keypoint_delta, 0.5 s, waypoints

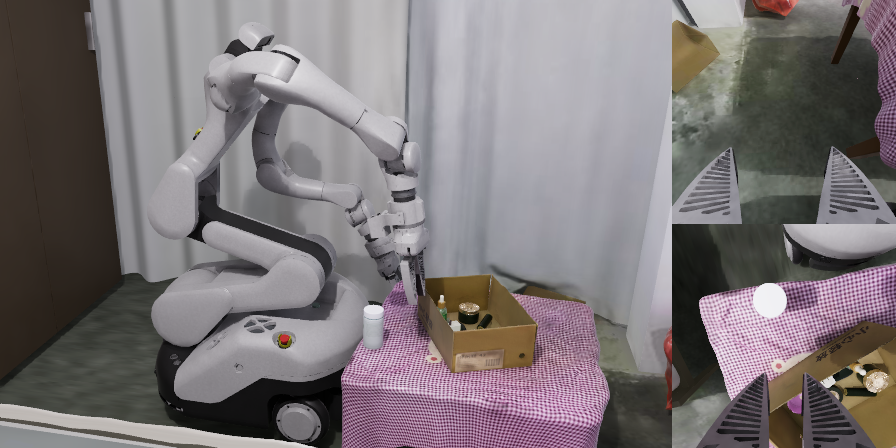R 193 723 1491, 15 99 -7, 45 -1 89, 45. L 245 1021 2076, 49 86 -11, -25 2 -97, 119. Base. Camera 878, 0 34 94, 100 0 0

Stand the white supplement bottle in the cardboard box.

R420501518443504525484505506 L500500500 B500500500
